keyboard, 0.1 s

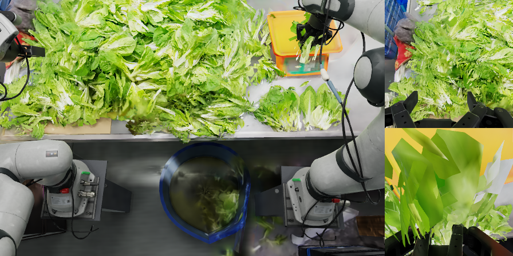R 455 1013 669, -7 97 -23, 97 0 -26, 31. L -523 814 515, 3 89 45, 100 -1 -5, 89. Camera 1193, 0 95 31, 100 0 0

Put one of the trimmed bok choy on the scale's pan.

R> a1 f6 w18 e1 x1
